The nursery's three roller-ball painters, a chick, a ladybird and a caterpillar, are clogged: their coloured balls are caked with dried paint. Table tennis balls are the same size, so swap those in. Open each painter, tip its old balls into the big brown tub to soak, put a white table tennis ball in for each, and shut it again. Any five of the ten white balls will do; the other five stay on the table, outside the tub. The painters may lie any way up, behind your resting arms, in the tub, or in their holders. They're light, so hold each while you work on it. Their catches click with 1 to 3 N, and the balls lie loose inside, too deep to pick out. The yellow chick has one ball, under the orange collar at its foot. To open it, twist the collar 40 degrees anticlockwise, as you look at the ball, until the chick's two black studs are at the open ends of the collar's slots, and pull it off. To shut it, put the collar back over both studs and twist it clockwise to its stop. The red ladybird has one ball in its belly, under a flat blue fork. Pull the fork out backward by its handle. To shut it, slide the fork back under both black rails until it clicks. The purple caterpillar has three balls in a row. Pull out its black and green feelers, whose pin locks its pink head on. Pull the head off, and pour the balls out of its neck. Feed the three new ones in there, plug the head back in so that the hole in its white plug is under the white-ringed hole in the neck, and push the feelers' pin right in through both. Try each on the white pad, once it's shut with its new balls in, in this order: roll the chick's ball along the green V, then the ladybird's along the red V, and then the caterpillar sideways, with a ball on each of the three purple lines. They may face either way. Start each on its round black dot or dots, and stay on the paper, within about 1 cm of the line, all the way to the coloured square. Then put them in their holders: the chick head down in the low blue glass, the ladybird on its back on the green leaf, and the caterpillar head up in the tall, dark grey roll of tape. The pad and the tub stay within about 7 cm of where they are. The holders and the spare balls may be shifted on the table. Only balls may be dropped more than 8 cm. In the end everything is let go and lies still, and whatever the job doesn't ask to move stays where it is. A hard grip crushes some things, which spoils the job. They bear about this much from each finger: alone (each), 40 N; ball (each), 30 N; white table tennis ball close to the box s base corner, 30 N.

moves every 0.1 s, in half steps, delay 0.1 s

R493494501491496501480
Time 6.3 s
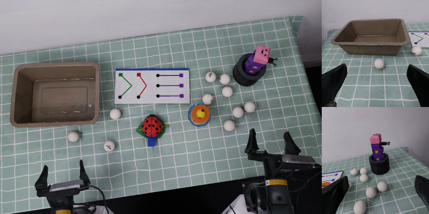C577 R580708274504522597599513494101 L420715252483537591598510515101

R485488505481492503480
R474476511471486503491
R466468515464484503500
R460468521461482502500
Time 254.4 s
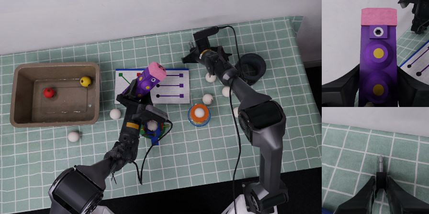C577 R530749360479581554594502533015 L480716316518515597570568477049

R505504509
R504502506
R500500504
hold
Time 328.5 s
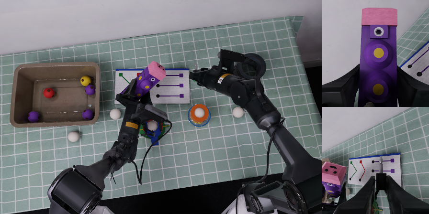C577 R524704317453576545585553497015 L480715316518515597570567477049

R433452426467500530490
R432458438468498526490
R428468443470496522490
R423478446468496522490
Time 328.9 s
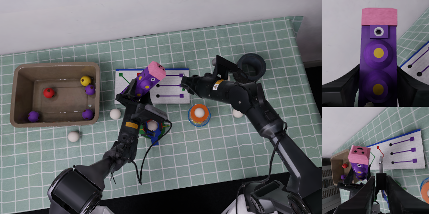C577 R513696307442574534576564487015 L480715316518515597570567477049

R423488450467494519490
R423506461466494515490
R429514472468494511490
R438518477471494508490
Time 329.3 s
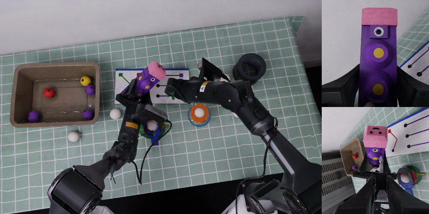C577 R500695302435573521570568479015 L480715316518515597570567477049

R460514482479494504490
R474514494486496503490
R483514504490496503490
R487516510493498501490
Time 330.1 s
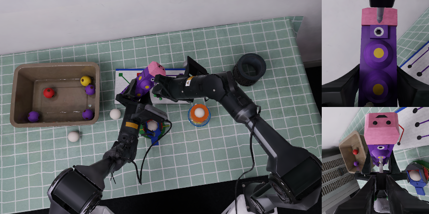C577 R494699304433573514569568475015 L480715316518515597570567477049

R496510511
R496510509
R498506506
hold
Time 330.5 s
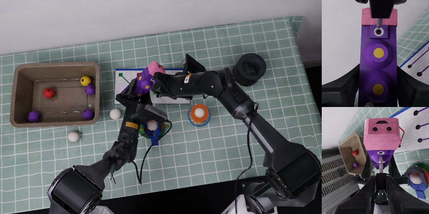C577 R493701306433573514569568475015 L480715316518515597570567477049

hold
hold
hold
R500500496
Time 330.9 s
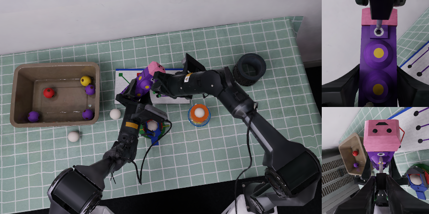C577 R493700306433573514569568475015 L480715316518515597570567477049

R500500496
R500500496
hold
hold
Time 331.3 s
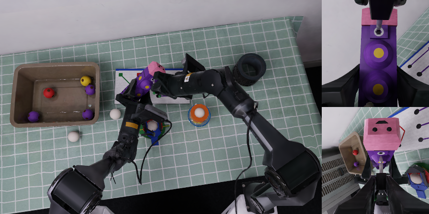C577 R493700306433573512569568474015 L480715316518515597570567477049

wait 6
R499500502
R499502502
R499504504
R499504504
R500504506
R499504508
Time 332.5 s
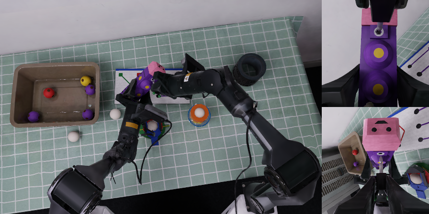C577 R493701306433573512569568474015 L480715316518515597570567477049

R499504508
R499504508
R499504508
R498502510
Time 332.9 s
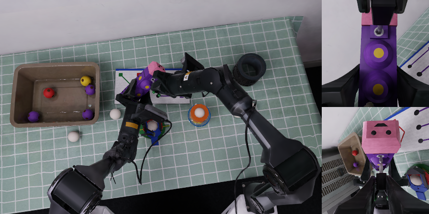C577 R493702307433573512569568474015 L480715316518515597570567477049

R497504512
R497506514
R497506512
R497506512
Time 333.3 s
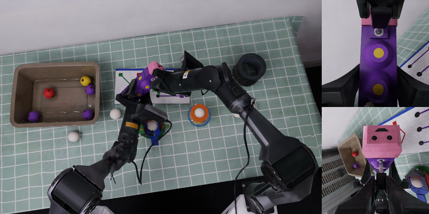C577 R492703309433573512569568474015 L480715316518515597570567477049

R497508514
R497508512
R497508512
R497508514
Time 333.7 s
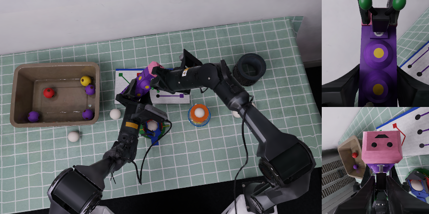C577 R492704310433573512569568474015 L480715316518515597570567477049

R497506512
R497508512
R497508514
R497508512
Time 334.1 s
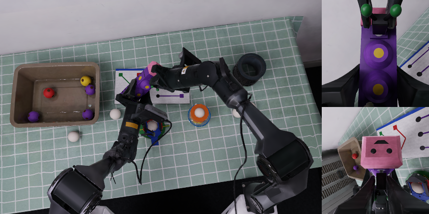C577 R491705312433573512569568474015 L480715316518515597570567477049

R499506508
R499502504
hold
hold
R501502503
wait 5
R500500500500500500518
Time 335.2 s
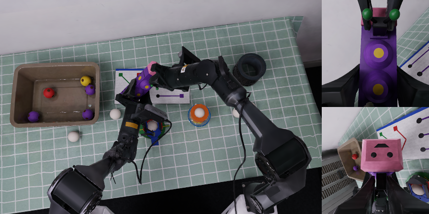C577 R491705313433573512569568474015 L479715316518515597570567477049

R500500500500500500518
R500500500500500500512
hold
R515480495
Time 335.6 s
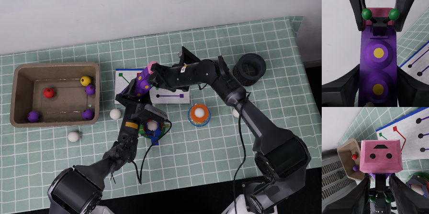C577 R491706313433573512569568474032 L479715316518515597570567477049

R532462491
R558462495503502493500
R576470498507502488500
R565484498505502487500
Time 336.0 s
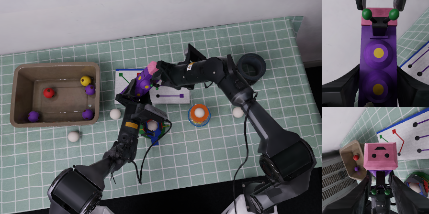C577 R498700314434573515569568475032 L479715316518515597570567477049

R569506500506504481500 L509504504495502496490
R575518500507504477500 L521508506493506491490
R581522502508506475500 L529512509489508489490
R587524502510506474500 L539518509483510484490
